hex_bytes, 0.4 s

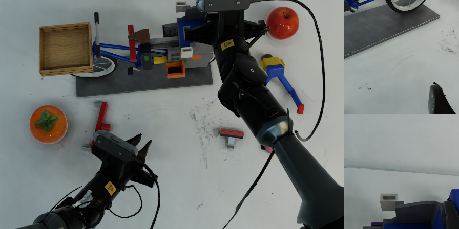R 87 690 464, -9 42 90, 100 1 10, 14. L -62 856 247, 47 47 75, 86 -6 -50, 19. Camera 934, 0 94 34, 100 0 0

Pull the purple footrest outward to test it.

7CE7FF79B79B7EC82BFFF800800800800800800CC4
